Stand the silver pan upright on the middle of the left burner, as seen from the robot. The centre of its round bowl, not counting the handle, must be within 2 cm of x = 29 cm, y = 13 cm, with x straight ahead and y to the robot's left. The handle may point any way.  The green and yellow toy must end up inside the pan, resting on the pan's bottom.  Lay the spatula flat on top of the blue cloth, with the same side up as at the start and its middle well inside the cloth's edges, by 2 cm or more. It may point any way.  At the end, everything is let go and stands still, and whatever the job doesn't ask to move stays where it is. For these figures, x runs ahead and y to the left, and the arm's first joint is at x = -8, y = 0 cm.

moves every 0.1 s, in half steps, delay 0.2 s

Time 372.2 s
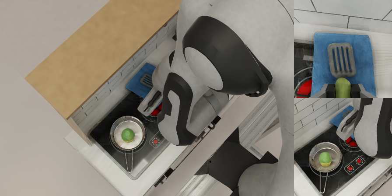C572 R509752337485598514560498580018e535605310

hold
hold
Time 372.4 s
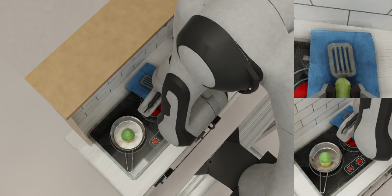C572 R509754338485598514560498580018e534607311

hold
hold
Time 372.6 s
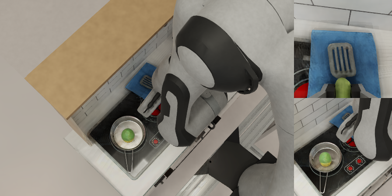C572 R509754337485598514560497580018e534607311

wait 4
R500498502500500500519
R500498502500500500519
R502474498500500500514
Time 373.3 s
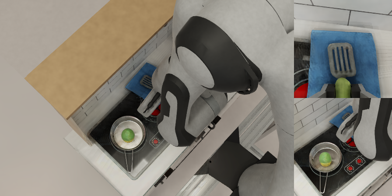C572 R509754338485598515560497580020e534607311

R504450496
R520426480
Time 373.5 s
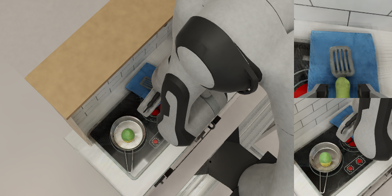C572 R509754338485598515560497580037e534606310

R536424468
R541442460
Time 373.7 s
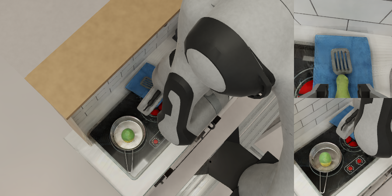C572 R509748337485598515560497580037e537601307

R536456466
R518482484
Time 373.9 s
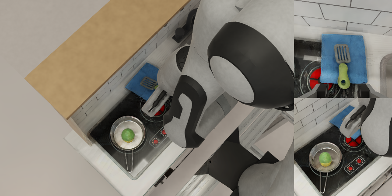C572 R513741334485598515560497580037e543594301

R506494497
R500502504
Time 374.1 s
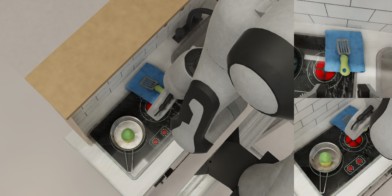C572 R516737331485598515560497580037e547591298

hold
hold
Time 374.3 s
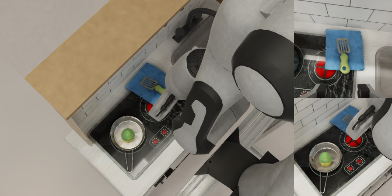C572 R516737330485598515560497580037e547590297

hold
hold
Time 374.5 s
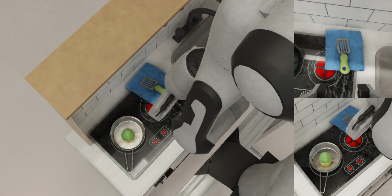C572 R516737331485598515560497580037e547590297

hold
hold
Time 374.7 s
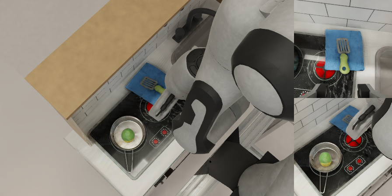C572 R516737331485598515560497580037e547590297

hold
hold
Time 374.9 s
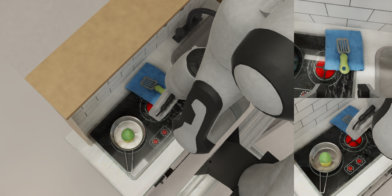C572 R516737331485598515560497580037e547590297

hold
hold
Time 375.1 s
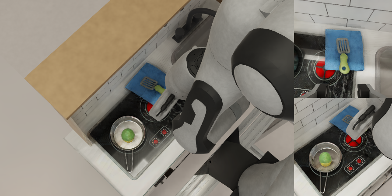C572 R516737331485598515560497580037e547590297

hold
hold
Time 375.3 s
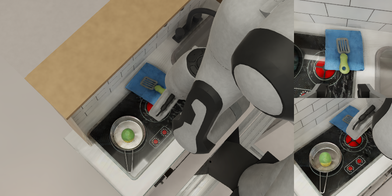C572 R516737331485598515560497580037e547590297

hold
hold
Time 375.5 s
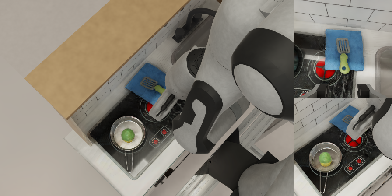C572 R516737331485598515560497580037e547590297

done
